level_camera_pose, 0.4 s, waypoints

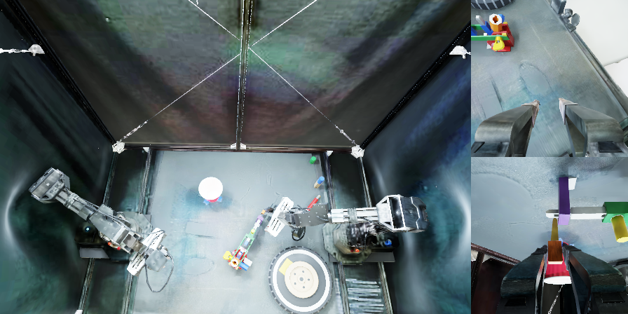R 140 1116 292, -41 86 29, -53 3 -84, 15. L -223 1016 96, 46 84 -27, -53 1 -85, 22. Camera 1238, 2 90 44, 100 -2 0
R535779323459586529447503416015 L444754274546584473447501415022

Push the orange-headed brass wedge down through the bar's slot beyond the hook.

R535780322458586529447503415000 L444754274546584473447501415023
